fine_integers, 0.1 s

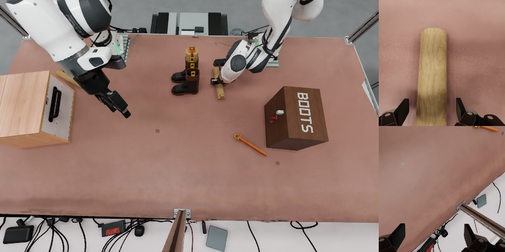R 610 -210 398, 38 32 -87, 44 76 47, 88. L 234 214 24, -34 -5 -94, -12 99 -1, 71. Camera 836 32 936, -32 -1 -95, -2 100 0
60988,-20970,39759,7828,26821,6085,8790,23430,21448,2434,1729,-27913,397,7131

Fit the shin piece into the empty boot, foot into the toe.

60988,-20971,39758,7829,26830,6104,8878,23040,21224,1537,1665,-27870,321,7066
